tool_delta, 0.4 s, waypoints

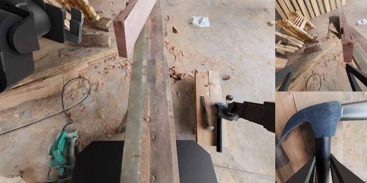R 509 737 247, 5 99 13, 95 -1 -32, 26. L -189 158 315, 3 32 95, 94 30 -14, 99. Base. Camera 442, 0 87 50, 100 0 0

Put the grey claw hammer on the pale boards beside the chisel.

R500504499500500500474 L500499500500500500500 B500500500
